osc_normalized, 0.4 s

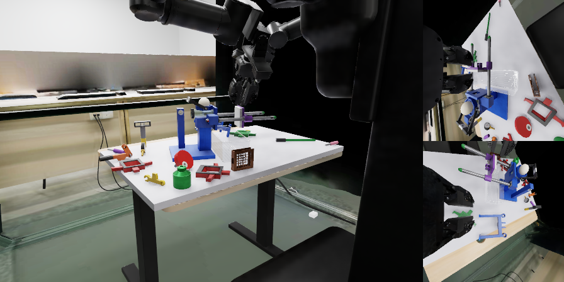R 518 -112 152, 2 50 -86, 95 -29 -14, 27. L 338 39 193, 46 -19 -87, 38 93 0, 24. Camera -407 690 313, 79 -55 -26, -57 -82 0

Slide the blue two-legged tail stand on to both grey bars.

[0.081, 0.183, -0.208, -0.060, -0.098, -0.014, 0.36, 0.001, 0.001, 0.006, 0.000, -0.002, 0.004, 0.37]
